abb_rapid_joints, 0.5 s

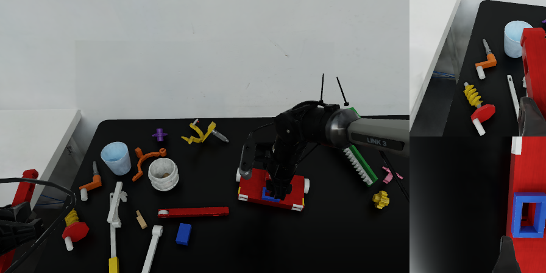R joints 27 114 -77 -4 52 -48, 355 -124 102, 8 -2 -100, 97 -23 8, 49. L joints 6 30 -31 3 42 -6, 198 322 293, 79 11 -60, 14 -99 1, 18. Camera 20 25 635, 68 3 -73, -1 -100 -4
T_ROB_R: MoveAbsJ [27.3,114.3,-76.5,-3.5,52.1,-48.2], vmax, fine, tool0;
T_ROB_R: g_MoveTo 49.4;
T_ROB_L: MoveAbsJ [6.4,30.4,-31.4,3.3,42.0,-6.0], vmax, fine, tool0;
T_ROB_L: g_MoveTo 18.2;

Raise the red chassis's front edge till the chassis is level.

T_ROB_R: g_MoveTo 49.5;
T_ROB_L: MoveAbsJ [7.3,31.0,-31.2,2.7,41.8,-4.5], vmax, fine, tool0;
T_ROB_L: g_MoveTo 0.0;
